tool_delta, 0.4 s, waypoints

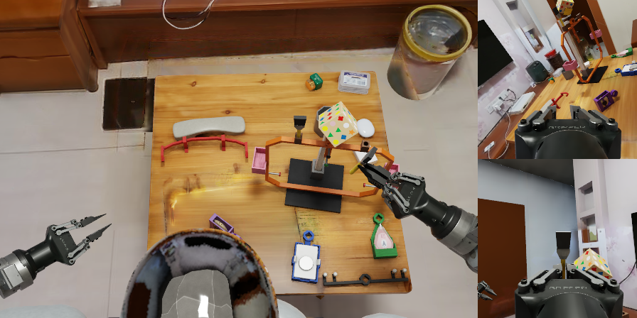R 237 894 419, -82 -18 54, 54 6 84, 7. L -292 1075 372, 73 30 61, 44 47 -76, 23. Camera 1318, 0 90 44, 100 0 0

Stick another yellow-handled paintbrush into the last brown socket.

R488549500492489491493 L500500500500500500501
